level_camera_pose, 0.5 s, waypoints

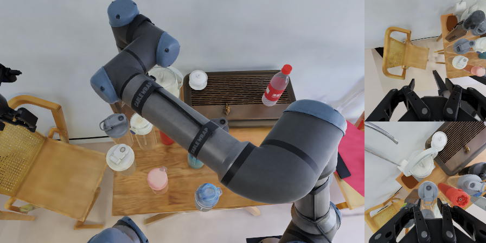R -142 732 507, 0 100 0, 77 0 -63, 49. L -458 642 301, -1 100 0, 100 1 -7, 87. Camera 997, 0 89 45, 100 0 0
R464683377500600500577500437049 L386661325499600500600501493087

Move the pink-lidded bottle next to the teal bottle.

R464680377500600500577500437084 L386661325499600500600501494087
